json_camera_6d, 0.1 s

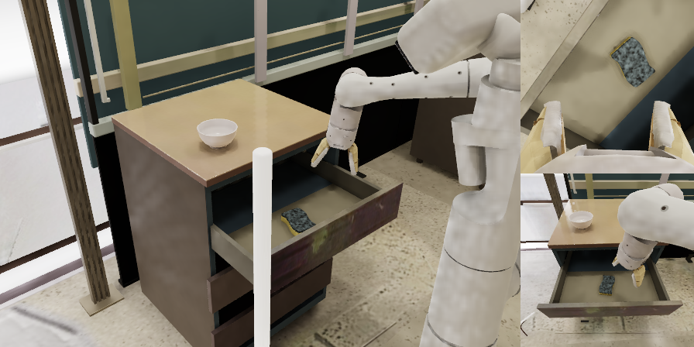R 214 -11 1408, -13 83 55, -98 -21 8, 108. Camera 685, 0 -86 -51
{"arm": {"position": [0.214, -0.011, 1.408], "rotation": [-0.181, 0.525, -0.832, -0.975, -0.206, 0.082], "gripper": 0.108}}

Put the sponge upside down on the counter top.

{"arm": {"position": [0.184, 0.049, 1.425], "rotation": [0.064, 0.534, -0.843, -0.996, -0.025, -0.091], "gripper": 0.100}}
